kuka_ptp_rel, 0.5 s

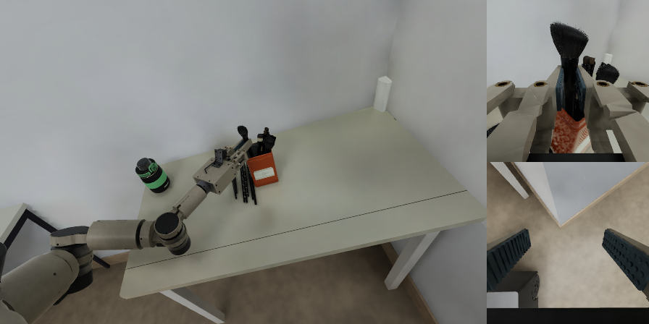R joints 117 -88 68 83 -11 -59 -154, 450 -433 -202, 41 -2 -91, -1 -100 2, 76. L joints 24 52 -15 -99 45 56 -106, 691 368 178, 99 -8 -10, -7 -99 9, 13. Base. Head 32 50. Camera 297 22 624, 51 49 -70, 47 -84 -25

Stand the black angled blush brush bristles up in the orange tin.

L: PTP_REL {A1 0.35, A2 -0.12, A3 0.00, A4 2.54, A5 -0.49, A6 -2.39, A7 -2.71}
L: GRIP(32.2)
